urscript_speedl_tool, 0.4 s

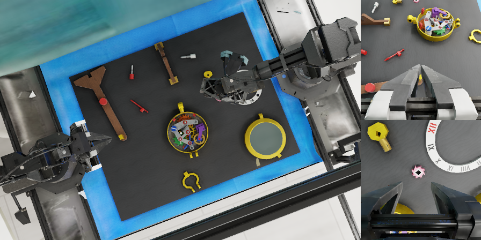R 137 1292 189, 0 100 0, 96 0 -27, 42. L -228 1160 30, 76 58 29, 36 -1 -93, 0. Camera 1361, 0 100 8, 100 0 0

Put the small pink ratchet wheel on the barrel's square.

speedl(in_tool([0.008, 0.013, 0.053, 0.00, 0.00, 0.00]), a=5) # right
rq_move(64) # right
speedl(in_tool([0.000, 0.000, 0.000, 0.00, 0.00, -0.01]), a=5) # left
rq_move(255) # left
